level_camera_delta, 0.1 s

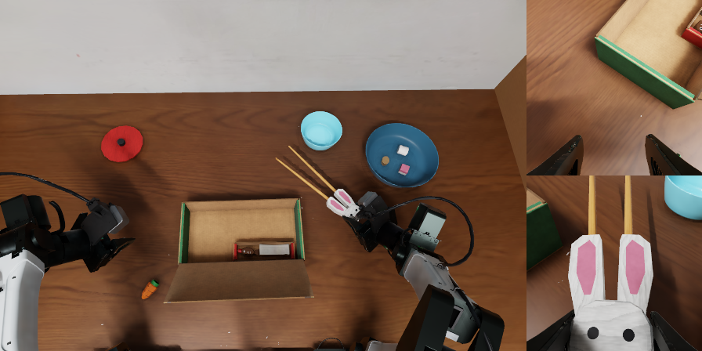R 232 823 265, -54 53 65, 74 -5 67, 43. L -292 735 188, 53 75 39, 61 -2 -79, 39. Camera 896, 1 91 41, 100 -1 0

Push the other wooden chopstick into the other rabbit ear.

R507531495495504502457 L495500501500499502501
